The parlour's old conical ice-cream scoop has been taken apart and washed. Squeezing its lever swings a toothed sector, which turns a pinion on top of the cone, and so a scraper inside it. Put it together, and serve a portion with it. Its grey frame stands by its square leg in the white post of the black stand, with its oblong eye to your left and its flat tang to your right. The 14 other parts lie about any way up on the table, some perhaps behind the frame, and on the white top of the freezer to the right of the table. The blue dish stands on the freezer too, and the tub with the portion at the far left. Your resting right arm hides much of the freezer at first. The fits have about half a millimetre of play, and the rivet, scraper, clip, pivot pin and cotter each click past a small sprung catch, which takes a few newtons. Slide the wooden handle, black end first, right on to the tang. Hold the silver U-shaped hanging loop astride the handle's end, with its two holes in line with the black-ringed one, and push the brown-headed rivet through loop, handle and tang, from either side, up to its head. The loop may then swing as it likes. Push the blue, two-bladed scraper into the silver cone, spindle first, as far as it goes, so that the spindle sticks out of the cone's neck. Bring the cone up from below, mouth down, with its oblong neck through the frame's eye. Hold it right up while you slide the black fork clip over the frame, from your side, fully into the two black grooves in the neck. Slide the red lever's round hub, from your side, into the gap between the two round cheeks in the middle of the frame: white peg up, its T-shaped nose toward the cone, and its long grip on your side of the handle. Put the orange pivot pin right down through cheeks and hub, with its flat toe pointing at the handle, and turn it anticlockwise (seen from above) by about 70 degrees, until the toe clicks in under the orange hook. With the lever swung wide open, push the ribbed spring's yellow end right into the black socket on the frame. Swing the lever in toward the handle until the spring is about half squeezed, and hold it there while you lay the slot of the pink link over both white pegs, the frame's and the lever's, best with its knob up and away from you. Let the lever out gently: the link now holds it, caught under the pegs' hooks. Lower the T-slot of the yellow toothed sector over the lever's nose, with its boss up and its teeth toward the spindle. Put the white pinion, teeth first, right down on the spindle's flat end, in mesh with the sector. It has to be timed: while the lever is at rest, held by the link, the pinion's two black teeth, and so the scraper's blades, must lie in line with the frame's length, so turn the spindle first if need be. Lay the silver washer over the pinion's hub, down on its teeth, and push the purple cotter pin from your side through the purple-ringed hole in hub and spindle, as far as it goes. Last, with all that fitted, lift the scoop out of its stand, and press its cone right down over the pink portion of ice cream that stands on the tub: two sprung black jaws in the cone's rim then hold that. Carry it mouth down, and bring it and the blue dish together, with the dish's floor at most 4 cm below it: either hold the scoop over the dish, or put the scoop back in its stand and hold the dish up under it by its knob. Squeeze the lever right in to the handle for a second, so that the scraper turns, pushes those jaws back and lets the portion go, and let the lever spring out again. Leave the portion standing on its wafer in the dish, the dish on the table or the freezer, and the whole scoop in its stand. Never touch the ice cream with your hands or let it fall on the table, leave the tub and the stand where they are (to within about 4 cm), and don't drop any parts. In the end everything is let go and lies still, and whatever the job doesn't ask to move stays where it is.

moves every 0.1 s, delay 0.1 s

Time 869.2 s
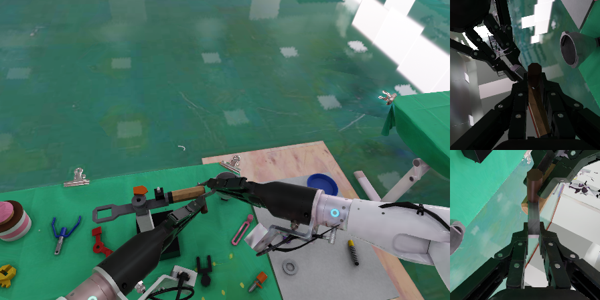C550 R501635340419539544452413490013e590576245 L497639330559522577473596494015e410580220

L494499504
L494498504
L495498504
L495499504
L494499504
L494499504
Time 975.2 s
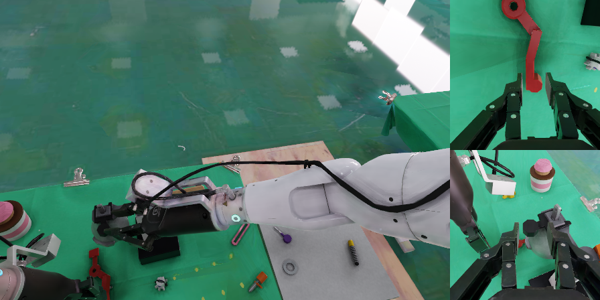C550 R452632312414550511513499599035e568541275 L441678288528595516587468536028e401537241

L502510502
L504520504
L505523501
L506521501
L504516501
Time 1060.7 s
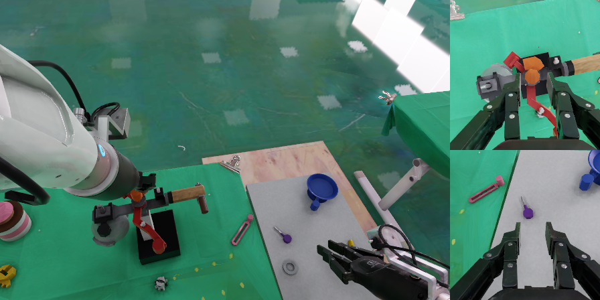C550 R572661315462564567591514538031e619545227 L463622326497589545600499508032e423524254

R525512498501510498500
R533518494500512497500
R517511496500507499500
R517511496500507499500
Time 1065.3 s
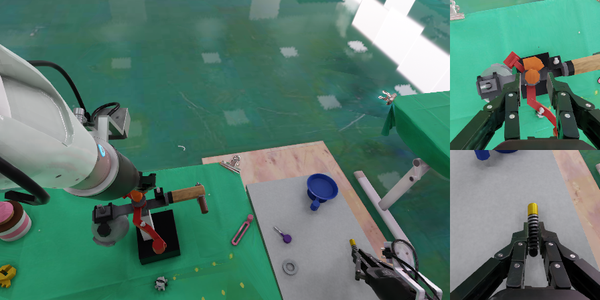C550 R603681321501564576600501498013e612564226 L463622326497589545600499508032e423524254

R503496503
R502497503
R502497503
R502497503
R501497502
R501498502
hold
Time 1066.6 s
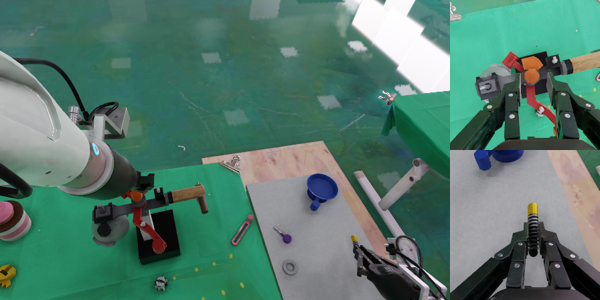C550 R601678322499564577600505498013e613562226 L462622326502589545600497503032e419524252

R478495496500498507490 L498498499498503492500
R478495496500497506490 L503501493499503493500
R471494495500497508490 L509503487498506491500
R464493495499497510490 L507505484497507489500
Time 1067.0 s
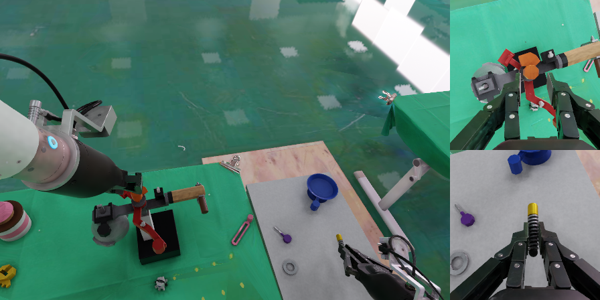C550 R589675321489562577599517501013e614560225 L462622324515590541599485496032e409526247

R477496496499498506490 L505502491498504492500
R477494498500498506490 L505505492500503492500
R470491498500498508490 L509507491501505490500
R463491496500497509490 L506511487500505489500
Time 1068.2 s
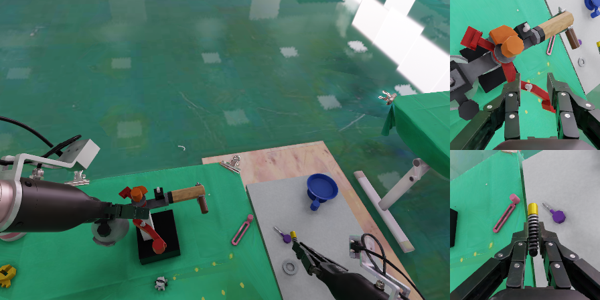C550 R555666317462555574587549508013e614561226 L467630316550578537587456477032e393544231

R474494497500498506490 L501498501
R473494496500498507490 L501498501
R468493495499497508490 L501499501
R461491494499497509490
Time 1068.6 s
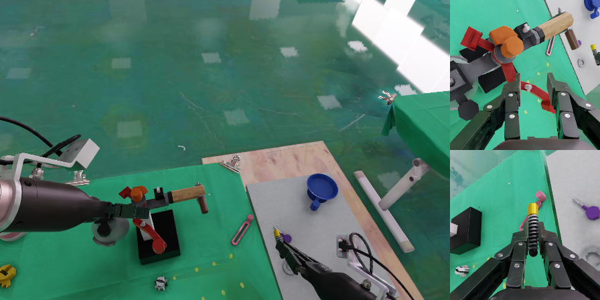C550 R543663316454551573581558510013e612563227 L467630316550578537587456477032e392544231

R474493496500498506490
R473493495499498507490
R468491496499498508490
R461488496500497509490e493511500
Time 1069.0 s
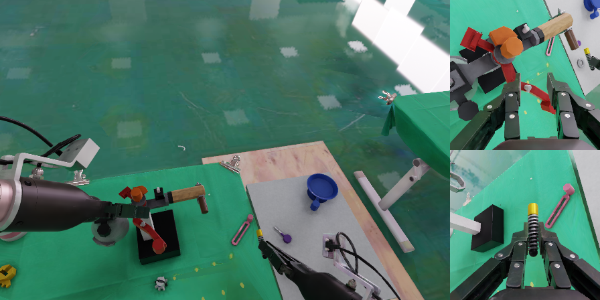C550 R532660315448547571574566511013e611565228 L467630316550578538586455477032e392544231

R473493495499498507490
R475493495499498506490
R470492495499498507490
R461488495499497509490
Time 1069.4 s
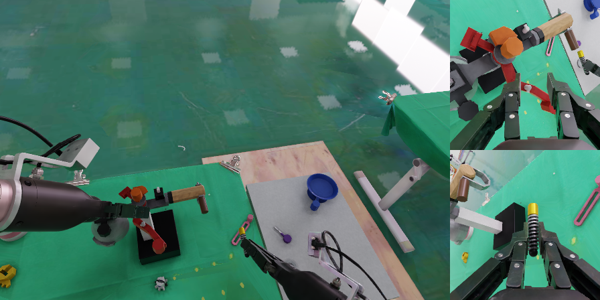C550 R523656314442542570568572512013e609568228 L467630317550578538586455477032e392544231

R473492496499498506490
R474491497499498506490
R469489497499498508490
R462486496499498509490
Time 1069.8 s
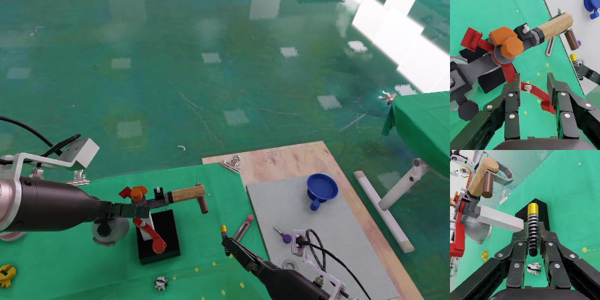C550 R509652313436536567558580513013e606571230 L467630317550578538586455477032e392544231

R474491497499498506490
R473490498498498506490
R469488500499499506490
R462485499498498508490e487513501
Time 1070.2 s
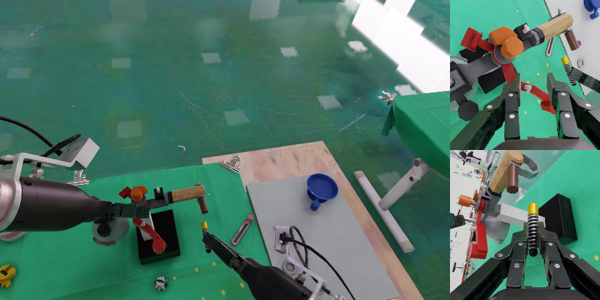C550 R498647313431531566551585513013e602574232 L467630317550578538586455477032e392544231

R474490499498499506490
R477492501499499505490
R474492501498499506490
R472489503499499505490
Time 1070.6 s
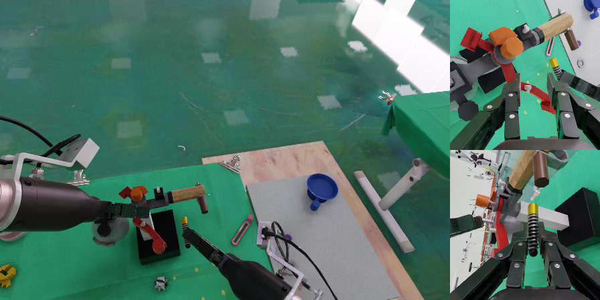C550 R489644314428527564544589511013e599577232 L467630317550578538586455477032e392544231

R477491502499499504490
R482493502499499504490
R489496502
R492498503
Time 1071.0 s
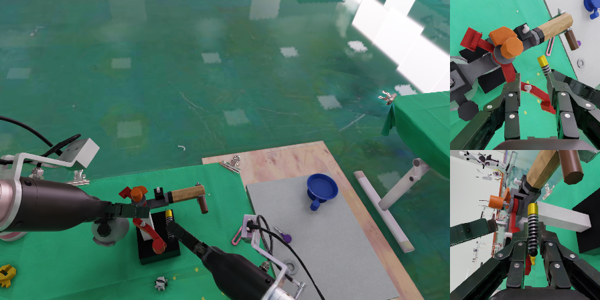C550 R480640316426523563538592510013e594580235 L467630317550578538586455477032e392544231

R494499505
R494499506
R494500505
R493499504
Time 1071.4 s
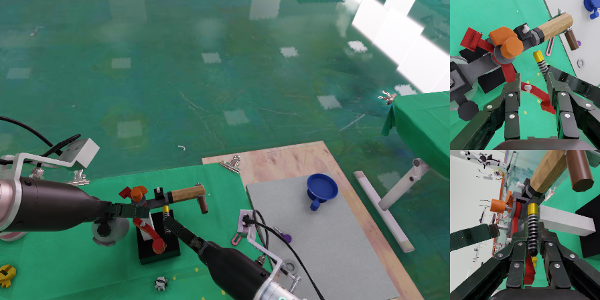C550 R478639318426523563538592511013e593580236 L467630317550578538586455477032e392544231

R494499504499500501490
R494499505
R496500503
R497500500
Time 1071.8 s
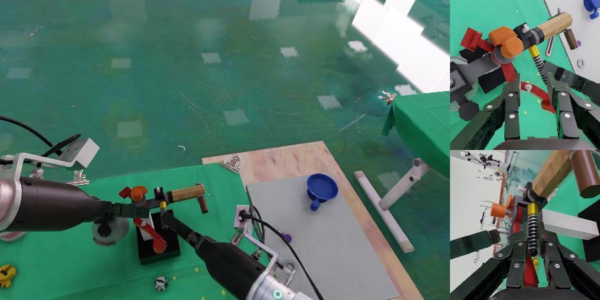C550 R477639320426523563537592510013e592580238 L467630317550578538586455477032e392544231

R498501498
R498500498
R498500498
R499500498
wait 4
R499500502500497500490
R498500505500495499490
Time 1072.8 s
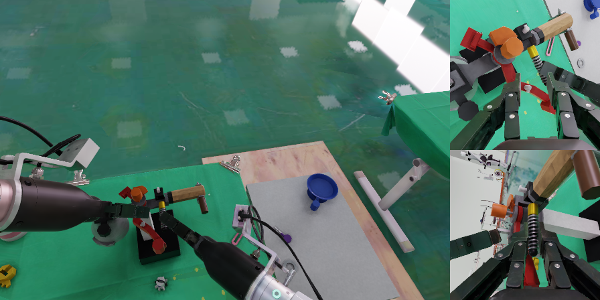C550 R476639320425523562536593509013e591580238 L467630317550578538586455477032e392544231

R500498507502496498490
R502498505
R502500501
R502500501
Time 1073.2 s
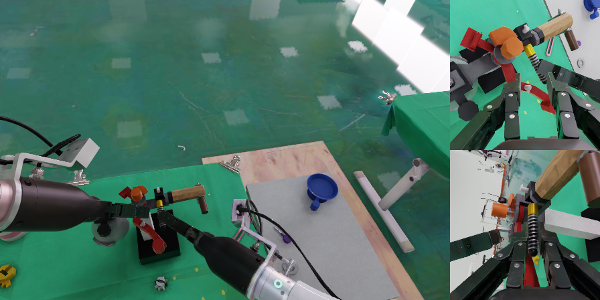C550 R475639321423523559537592511013e591578242 L467630317550578538586455477032e392544231

R502500501
R502500501
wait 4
R500500501499500500508
R499500502
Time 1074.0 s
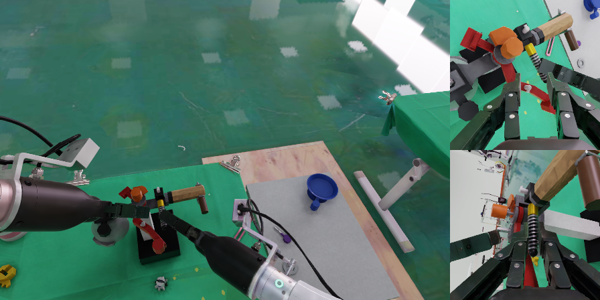C550 R476639321423523559537592512013e591577242 L467630317550578538586455477032e392544231

R498500504
R498500505
R497500505
R496500504
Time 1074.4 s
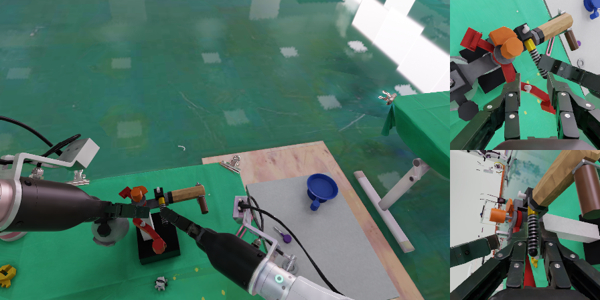C550 R476639323423524559537592511013e591577243 L467630317550578538586455477032e392544231

R496500505
R495499507
R496498507
R498498509
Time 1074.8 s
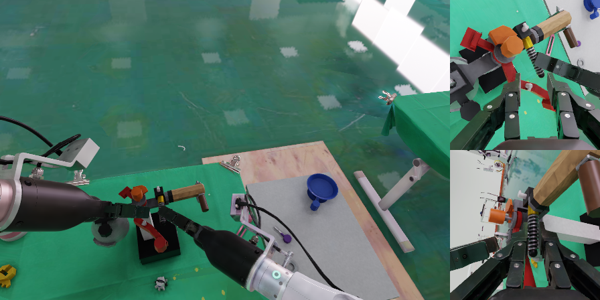C550 R475639324423524558537592511013e589577245 L467630317550578538586455477032e392544231

R499499509
R498499508
R499500504
R499500502
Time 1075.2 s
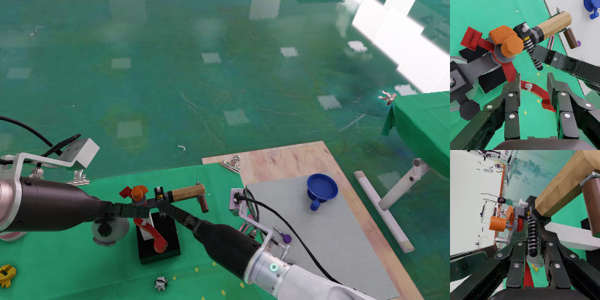C550 R474639327423524559537592511013e588577246 L467630317550578538586455477032e392544231

hold
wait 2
R499500504501500500500
R499500506502498499500
R499500505
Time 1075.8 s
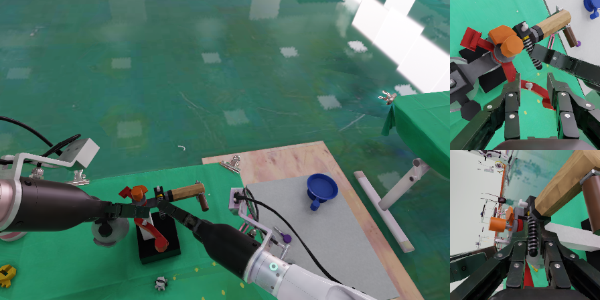C550 R474639327422523558537592512013e587577247 L467630317550578538586455477032e392544231

R500500503
hold
hold
R500500504501500500504
R499500506
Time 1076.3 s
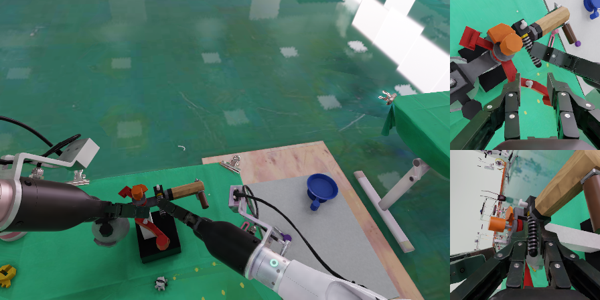C550 R474639328422523558537592514013e587576248 L467630317550578538586455477032e392544231

R499500505
R500499503
R500500502
R500500502
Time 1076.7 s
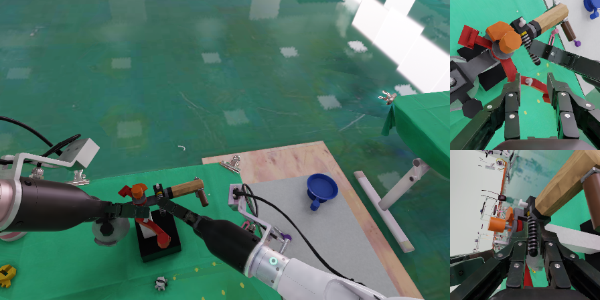C550 R474639329422523558538592515013e586576249 L467630317550578538586455477032e392544231

R500500502
R500500502
R500500502
R500500502
R500500502
R500500502
R500500502
R500500502
R500500502
R500500502500500500514
R500500502500500500508
R500499502501501500505
R500499501
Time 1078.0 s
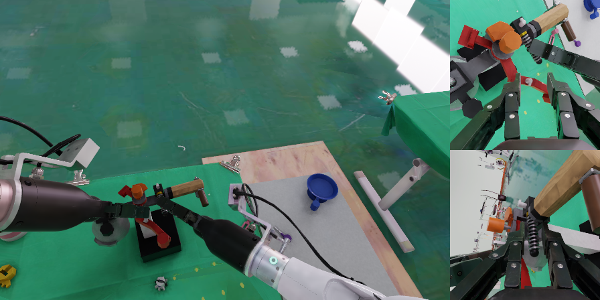C550 R474639329422523558538591515021e586576249 L467630317550578538586455477032e392544231

hold
hold
R500499498
R501499495
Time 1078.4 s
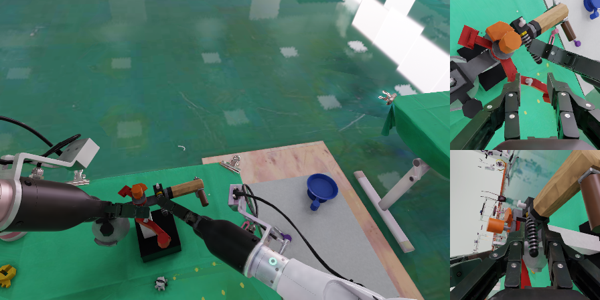C550 R474639329422523558538591515021e585577248 L467630317550578538586455477032e392544231

R501499493
R502500492
R502503494
R502504496
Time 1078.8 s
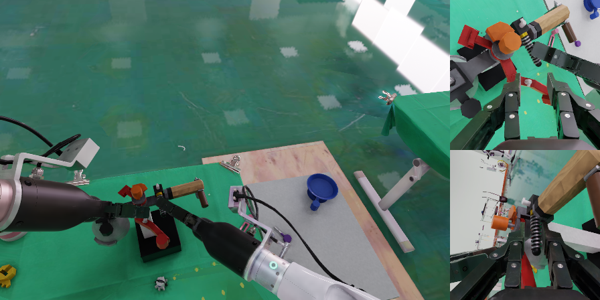C550 R474638328422522558537592515021e587577247 L467630317550578538586455477032e392544231

R501502498
R501502498
R501502498
R501502498
R501502499
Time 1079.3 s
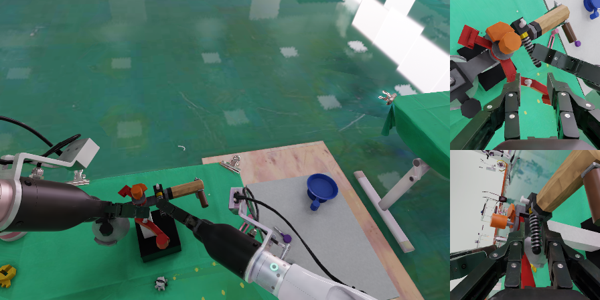C550 R474638327422522558537592515021e587577247 L467630317550578538586455477032e392544231

hold
hold
hold
hold
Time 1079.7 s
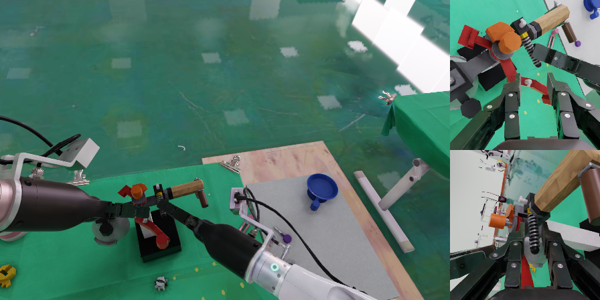C550 R475639327422522559538591515021e587577247 L467630317550578538586455477032e392544231

R500500497
R501500495
R501500497499500500495
R502500501499500499495
R501499502500500500494
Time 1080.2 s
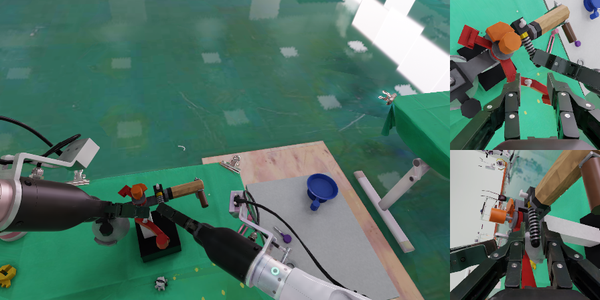C550 R474639325422523558538591515018e588577246 L467630317550578538586455477032e392544231

R501498503501500500494
R500499501501500500494
R498499500500500500495
R498499500500500500495
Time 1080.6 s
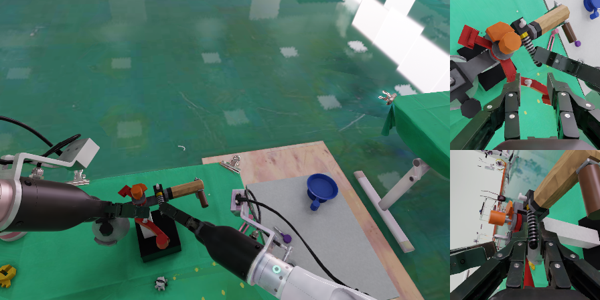C550 R475639326422523558538591515013e588576246 L467630317550578538586455477032e392544231

R499499500500500500495
R499499501500500500507
R498499503
R498499505
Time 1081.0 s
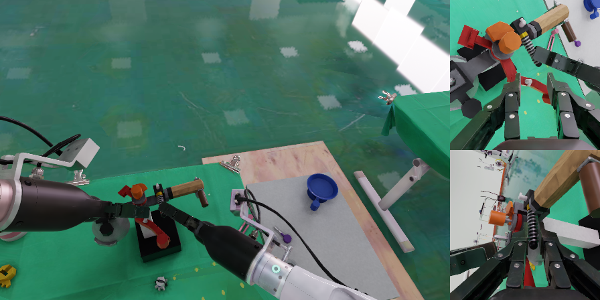C550 R475639326422523558538591515013e588576246 L467630317550578538586455477032e392544231

R497499506
R498499504
R499499502
hold
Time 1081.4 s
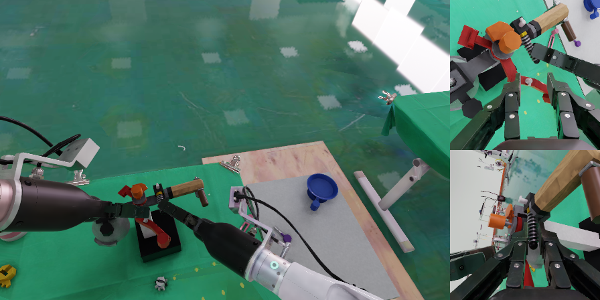C550 R474639328422523558538591515013e587576248 L467630317550578538586455477032e392544231

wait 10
R500499502499497500500
R501498502498494499500
R501497503500495498500
R501498505500497499500
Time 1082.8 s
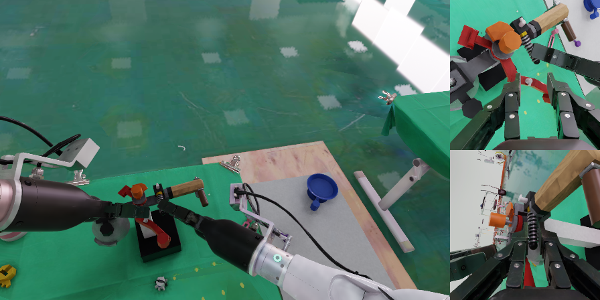C550 R474639328419525554538592514013e587573251 L467630317550578538586455477032e392544231

R501498505
R500498505
R501498504
R501498504
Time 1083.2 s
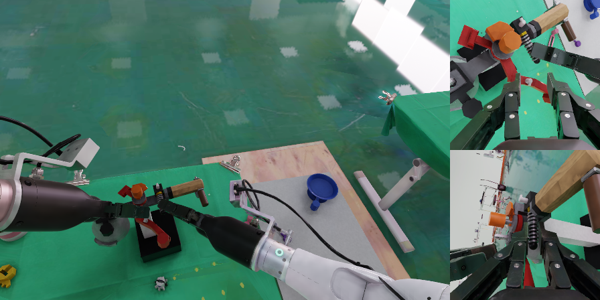C550 R474639328418525552538591515013e586572253 L467630317550578538586455477032e392544231

R501498503
R501498503
R501498503
R501498503
R501498503
R501499503
R501499502
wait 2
R501499500500501500490 L492506493507502498500
R501499498 L484512486515503495500
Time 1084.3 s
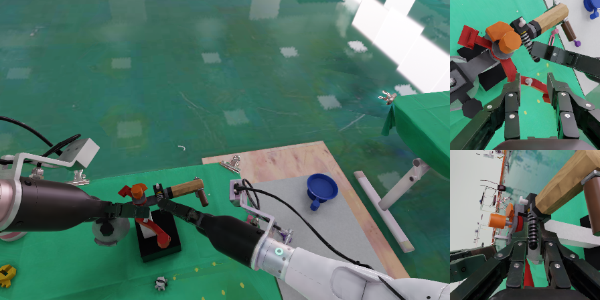C550 R474639328418526552538591515013e586572253 L467629317551576539586455474032e391546228

R501499498500500500514 L479515481516502494478
R501499500501500500514 L483508485516501494478
R513496492501500500512 L490502489517501494485
R524497480 L491503488516500495500
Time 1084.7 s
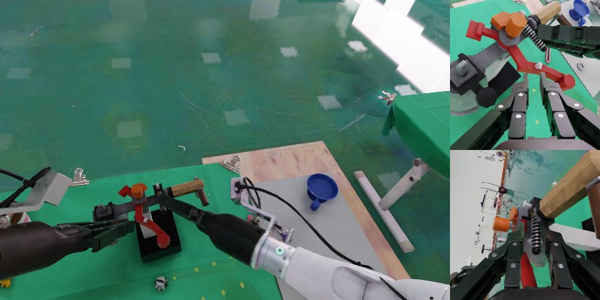C550 R475636329419524553537592515024e588571252 L461634311559561553581458458013e384558208

R522502483 L495501493509499496500
R524512488500500493511 L498503495509498497500
R527519487502500488511 L503501495514499499500
R525518491501500490508 L504506491508499498500
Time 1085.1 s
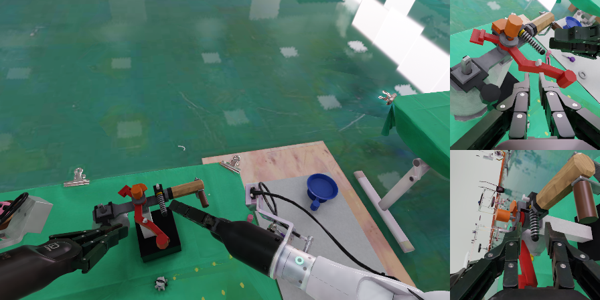C550 R484636324420527554542589517032e595568248 L460634308561548563579465450012e386568194

R524522494501501489500 L511508494509499499500
R525527495503500486500 L517512495513498500500
R524527494501501488500 L520517489510498498500
R524527498501501487500 L515509492510496499500
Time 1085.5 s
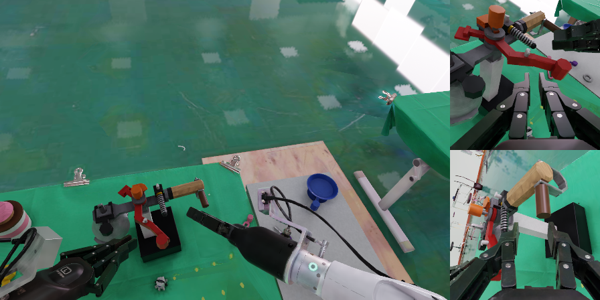C550 R494643325426537556556581520036e600566244 L465639305560537571580474446012e395580182

R524528500501501486500 L513505494511494501500
R522527500501502488500 L514505492509495501500
R521528501501502489500e502516479 L512501493509494501500
R521531503501502488500 L509499493510492502500
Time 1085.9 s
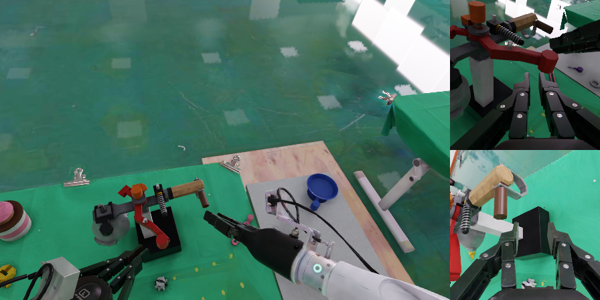C550 R503651328435547561570568522036e602568239 L470641302554527579584485448012e411591171

R518528503501501488500 L511501490509493501500
R517528502500502489500 L508498492509492502500
R519529504501502486500 L506497492510490503500
R515526501501502488500 L507498492507492501500e536504486
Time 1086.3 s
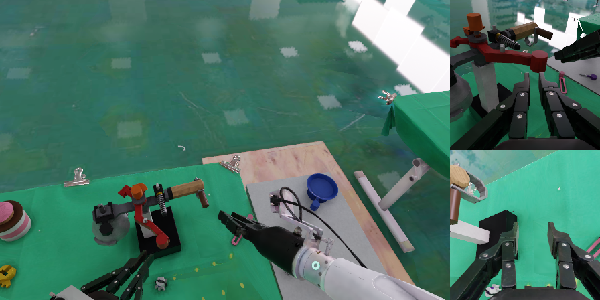C550 R513660334447554565581554521036e598580228 L473641299544517588590497456012e429596163

R513524502502502488500 L507499503503495499500e516502500
R517525506503502485500e474522488 L507498514502497500500
R511520503502501489500e481514493 L506498512
R511517502502501489500 L503499505
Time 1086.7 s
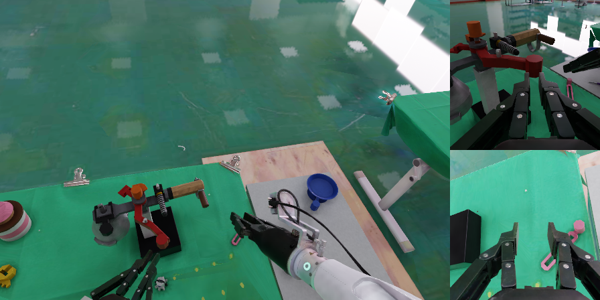C550 R521668338460560569590538519036e588590222 L476640301538513592593500462012e439598161

R516518504502502486500
R511516501501502489500 Le490499501
R507512499502502490500 Le488499501
R510511499502502489500
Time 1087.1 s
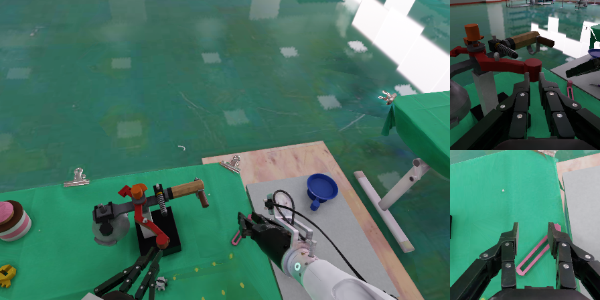C550 R526673341471563572595525517036e581595220 L476640302537512592593501462012e438598162

R507511497501502490500
R505507498501501493500
R503507498500501494500e491503500
R504509498500501493500e492502502
